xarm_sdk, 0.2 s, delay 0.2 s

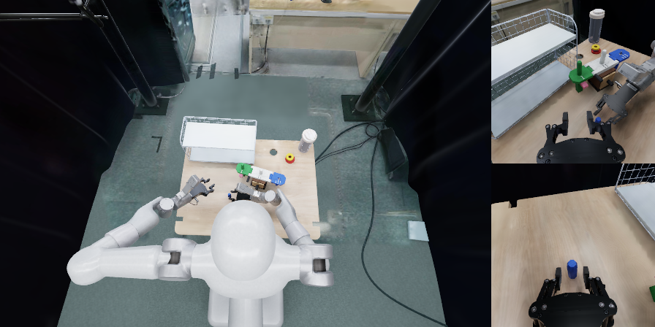R 351 87 47, 18 84 -51, 98 -21 0, 36. L 364 195 216, 62 -63 -47, -71 -70 0, 31. Camera -17 -4 1415, 38 2 -92, 3 -100 -1
right.set_servo_cartesian([351.1, 87.4, 46.6, -179.5, -59.6, 77.7])
right.set_gripper_position(436)
left.set_servo_cartesian([363.8, 194.9, 215.9, 179.9, -61.9, -45.3])
left.set_gripper_position(376)

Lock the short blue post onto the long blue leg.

right.set_servo_cartesian([354.7, 104.1, 38.8, -179.6, -59.7, 77.8])
right.set_gripper_position(382)
left.set_servo_cartesian([363.8, 194.9, 215.8, 179.9, -61.8, -45.3])
left.set_gripper_position(381)
